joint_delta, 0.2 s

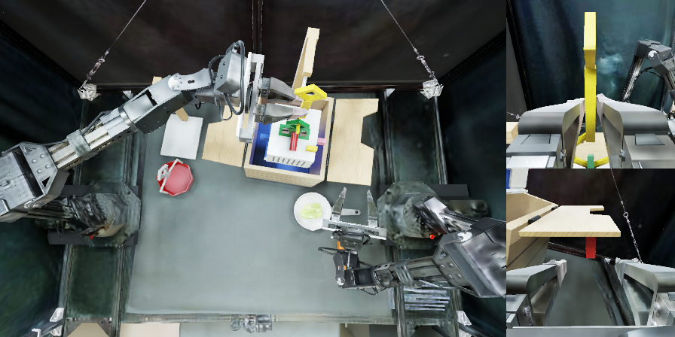R joints 32 14 43 -52 111 136, 56 -258 177, 99 -17 0, -15 -93 35, 50. L joints 33 8 -6 -92 41 94, 185 -79 437, -15 -99 1, -99 15 -3, 9. Camera -1 1 881, 17 2 -98, 0 -100 -2

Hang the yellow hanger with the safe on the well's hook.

L509515546437512583491
